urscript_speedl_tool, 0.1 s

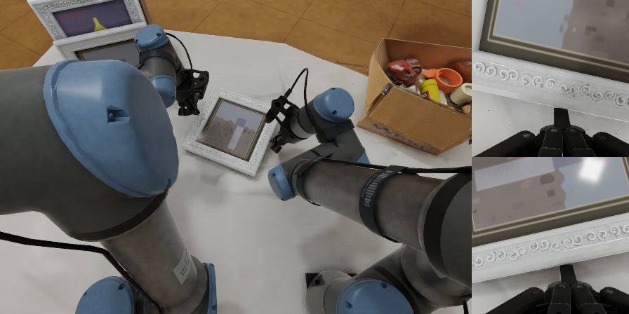R 116 702 385, -30 93 22, 57 -1 82, 0. L -149 698 503, 19 98 2, -20 6 -98, 0. Camera 745, -1 91 43, 100 1 0

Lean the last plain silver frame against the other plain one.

speedl(in_tool([0.158, 0.001, -0.002, -0.38, 0.17, -0.48]), a=5) # right
rq_move(255) # right
speedl(in_tool([-0.136, 0.037, -0.104, 0.59, 0.02, -0.23]), a=5) # left
rq_move(255) # left
